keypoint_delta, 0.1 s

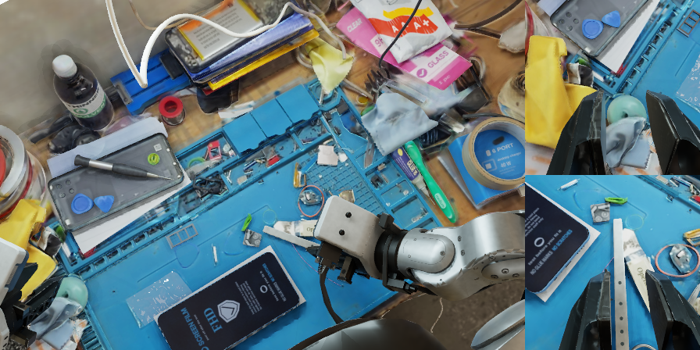R 68 657 135, -65 71 28, 38 -2 93, 24. L -242 608 84, 27 77 58, 92 -2 -40, 29. Camera 697, 0 95 31, 100 0 0

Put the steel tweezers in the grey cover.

R500501498501503495505504503 L500500500504500498496500502
